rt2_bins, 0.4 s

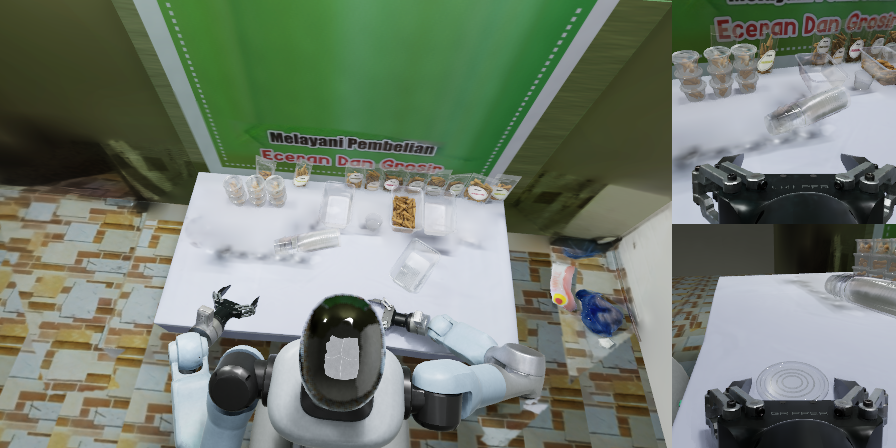R 328 -86 5, 23 91 -35, 97 -24 1, 90. L 299 318 229, 78 -25 -57, -28 -96 4, 104. Camera -90 11 1477, 47 2 -88, 8 -100 2

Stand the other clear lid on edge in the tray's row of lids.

0 128 128 129 129 129 128 84 128 128 128 128 128 128 0
